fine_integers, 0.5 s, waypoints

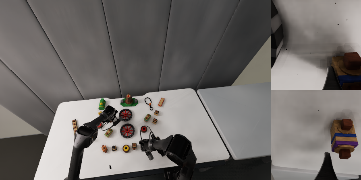R 203 -235 72, 19 -56 -81, 94 33 0, 45. L 469 140 18, 20 17 -97, -64 77 0, 31. Camera -75 -47 1007, 65 -4 -76, -9 -100 -3
20294,-23529,7249,14963,21036,-4938,4488,46902,13979,1793,-9789,27225,1353,3092

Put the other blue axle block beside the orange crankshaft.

20314,-23517,7194,14953,21047,-4982,4538,39348,17616,10738,-13775,25550,1736,0
